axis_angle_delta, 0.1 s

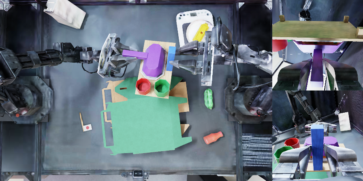R 121 -102 297, 10 94 -32, 94 -19 -28, 22. L 140 12 245, -11 -92 37, 94 -22 -26, 17. Camera 2 4 852, 4 1 -100, 0 -100 -1

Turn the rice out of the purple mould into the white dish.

right position: -0.2 0.1 0.5; rotation: 0.16 -0.97 -0.16 6.9; gripper: 0.0
left position: 0.6 0.1 -0.5; rotation: 0.18 -0.98 0.08 6.3; gripper: 0.0
